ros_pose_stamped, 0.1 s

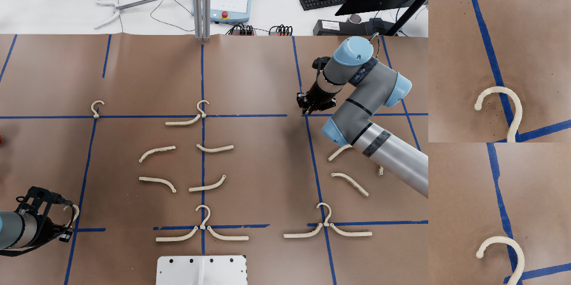R 593 -395 46, -1 0 -100, -21 -98 0, 17. L 207 403 47, 0 0 -100, -30 -95 0, 17. Camera 190 -22 798, 36 -3 -93, -3 -100 2
right_pose: {position: {x: 0.5929, y: -0.3948, z: 0.0455}, orientation: {x: 0.994, y: -0.105, z: -0.003, w: 0.001}}
right_gripper: {position: 0.0173}
left_pose: {position: {x: 0.2068, y: 0.4033, z: 0.0474}, orientation: {x: -0.989, y: 0.151, z: -0.001, w: 0.002}}
left_gripper: {position: 0.0168}

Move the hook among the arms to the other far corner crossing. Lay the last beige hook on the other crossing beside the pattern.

right_pose: {position: {x: 0.5946, y: -0.3988, z: 0.0455}, orientation: {x: 0.991, y: -0.137, z: -0.003, w: 0.000}}
right_gripper: {position: 0.0000}
left_pose: {position: {x: 0.2057, y: 0.4016, z: 0.0454}, orientation: {x: -0.991, y: 0.134, z: -0.001, w: 0.002}}
left_gripper: {position: 0.0000}
